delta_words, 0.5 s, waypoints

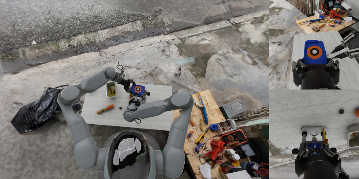R 27 1145 398, 14 76 63, -98 2 20, 23. L 20 1126 482, 67 74 -12, -20 2 -98, 81. Camera 1553, 1 92 39, 100 -1 0

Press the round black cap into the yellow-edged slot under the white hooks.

R left 68 down 59 near 39 tipaway 4 ccw 17 tipleft 1 open 9 L right 0 tipaway 0 close 41
